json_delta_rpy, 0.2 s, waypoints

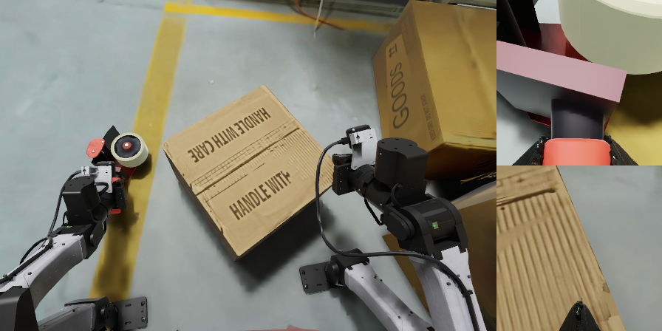R 243 -281 272, 73 9 -67, 11 -99 0, 0. L 350 275 44, 75 -9 -66, -12 -99 0, 29. Camera 32 2 822, 37 -14 -92, -17 -98 8

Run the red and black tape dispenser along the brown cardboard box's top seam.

{"right": {"position": {"x": -0.1, "y": 0.1, "z": 0.0}}, "left": {"position": {"x": 5.8, "y": -2.5, "z": 49.9}, "rotation": {"roll": -0.2, "pitch": -3.5, "yaw": -1.2}, "grip": 0.00}}
